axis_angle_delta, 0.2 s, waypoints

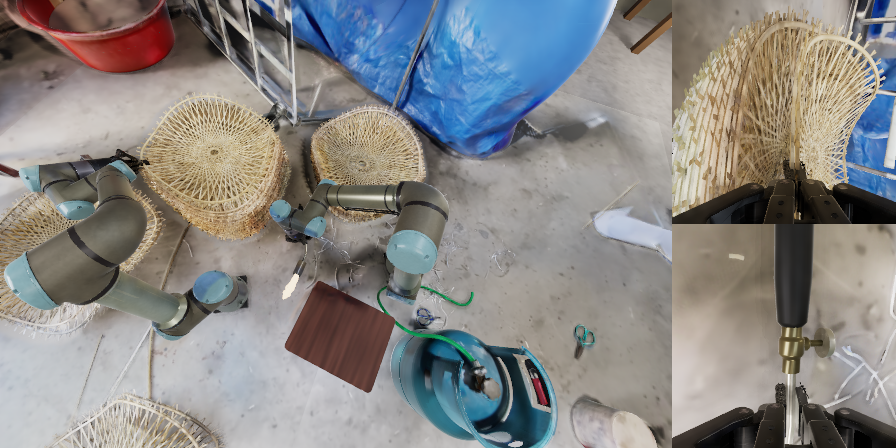R 170 46 60, -9 -25 -97, -1 -97 25, 10. L 524 628 268, 54 -64 -55, 49 -30 82, 3. Camera -199 73 1164, 36 -15 -92, -19 -98 9

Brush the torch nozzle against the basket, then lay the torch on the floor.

right position: -0.2 -0.2 -2.3; rotation: -0.60 -0.31 -0.74 0.7; gripper: 0.0
left position: -0.1 0.1 -1.5; rotation: 0.95 -0.09 0.31 0.2; gripper: 0.0
